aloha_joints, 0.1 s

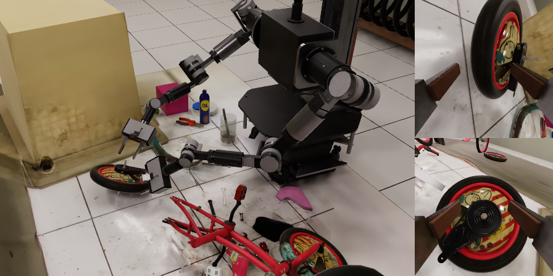R joints 146 -87 -135 -35 81 30 -61, 760 -89 191, 64 62 -46, 74 -65 16, 67. L joints -119 -106 122 -54 -11 38 -38, 738 76 134, 57 -50 -65, -6 -82 58, 73. Camera 952 1539 1373, -28 -78 -56, -94 34 0
[-2.084, -1.849, 2.122, -0.941, -0.200, 0.658, -0.670, 0.99, 2.553, -1.523, -2.348, -0.610, 1.407, 0.515, -1.057, 0.90]

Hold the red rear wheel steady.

[-2.104, -1.861, 2.121, -0.873, -0.209, 0.613, -0.659, 1.00, 2.533, -1.511, -2.347, -0.686, 1.216, 0.524, -0.787, 0.91]
